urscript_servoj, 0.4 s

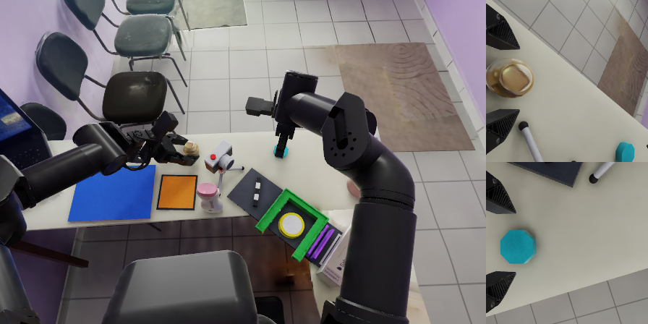R joints 73 -163 -40 -62 -67 37 47, 569 -222 53, 0 0 -100, 95 -31 0, 71. L joints -83 39 -106 -78 71 22 -16, 581 91 22, 34 -55 -76, -85 -53 0, 75. Camera 81 -72 919, 45 -2 -89, -4 -100 0
servoj([1.2690, -2.8385, -0.6960, -1.0843, -1.1737, 0.6385, 0.8249]) # right
rq_move(78) # right
servoj([-1.4539, 0.6873, -1.8579, -1.3661, 1.2435, 0.3836, -0.2811]) # left
rq_move(70) # left

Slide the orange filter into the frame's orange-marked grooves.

rq_move(76) # right
servoj([-1.4737, 0.7222, -1.8569, -1.4097, 1.2458, 0.3991, -0.2810]) # left
rq_move(67) # left
